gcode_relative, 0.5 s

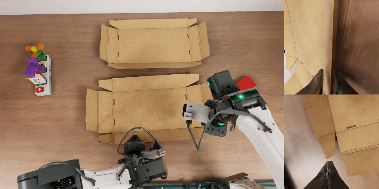R 211 -172 129, 2 13 -99, 98 -21 -1, 0. L 180 68 20, 74 5 -67, -67 -4 -74, 16. Camera 33 30 886, 35 1 -94, -1 -100 -1

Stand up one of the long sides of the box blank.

T2 G91 G1 X0.1 Y0.1 Z0.4 A0.1 B0.1 C-0.1 S9.6
